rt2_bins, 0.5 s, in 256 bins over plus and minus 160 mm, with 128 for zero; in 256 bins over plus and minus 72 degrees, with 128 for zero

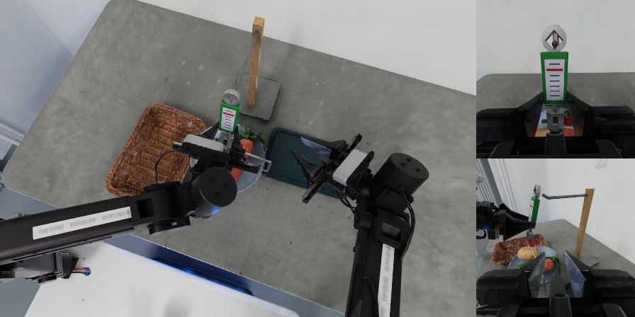R 413 -185 273, 41 89 -22, 91 -42 -2, 32. L 401 -32 276, 96 4 -29, 4 -100 -3, 36. Camera 190 -126 805, 29 9 -95, 31 -95 0

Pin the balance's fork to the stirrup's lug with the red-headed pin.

0 128 128 128 128 128 128 161 148 129 119 128 131 127 255
